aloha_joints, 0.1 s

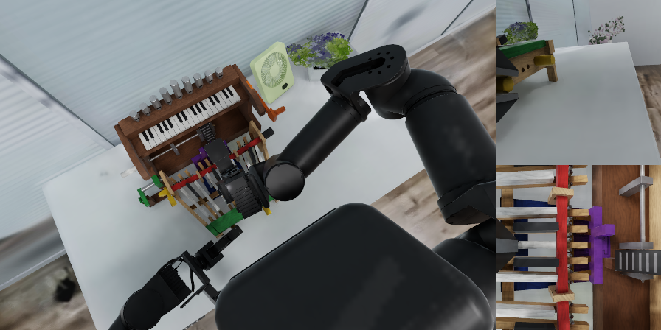R joints -77 -28 120 -120 -130 -21 -73, 356 -27 96, 41 -1 -91, -1 -100 1, 0. L joints -9 57 -62 -109 -73 -19 11, 226 33 58, 18 -92 -36, 2 37 -93, 18. Camera 163 28 848, 26 -16 -95, -52 -85 0
[-0.154, 0.996, -1.089, -1.907, -1.276, -0.340, 0.193, 0.17, -1.346, -0.484, 2.087, -2.102, -2.260, -0.361, -1.281, 0.00]

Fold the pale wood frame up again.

[-0.154, 0.996, -1.089, -1.907, -1.276, -0.340, 0.193, 0.00, -1.389, -0.512, 2.056, -2.160, -2.289, -0.350, -1.311, 0.00]
